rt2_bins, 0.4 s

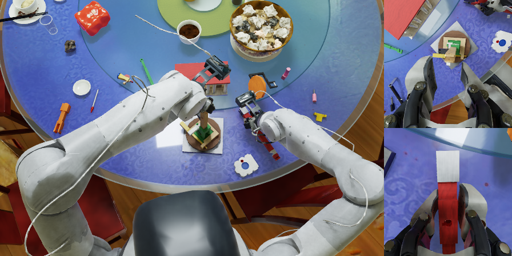R 522 -232 31, 45 26 -86, 51 -86 1, 24. L 464 -52 313, 39 -27 -88, -68 -73 -7, 34. Camera 58 -22 1139, 36 1 -93, 1 -100 -1

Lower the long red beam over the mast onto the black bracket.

0 128 128 121 128 128 128 255 128 128 128 128 128 128 184
